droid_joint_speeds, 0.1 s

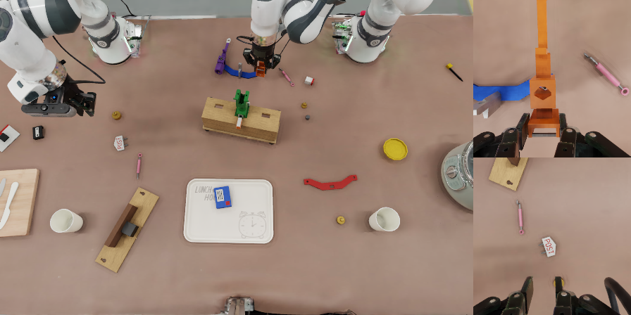R joints 35 -22 -24 -141 -10 122 18, 429 -456 263, 0 0 -100, 1 -100 0, 26. L joints -75 6 3 -144 0 150 122, 154 89 85, 0 0 -100, 23 97 0, 34. Camera 852 20 1050, -33 -2 -94, -1 100 -2

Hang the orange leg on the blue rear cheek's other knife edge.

[0.00, 0.00, 0.00, 0.00, 0.00, 0.00, 0.00, 0.69, 0.00, 0.03, 0.00, -0.01, 0.00, 0.03, 0.00, 1.00]
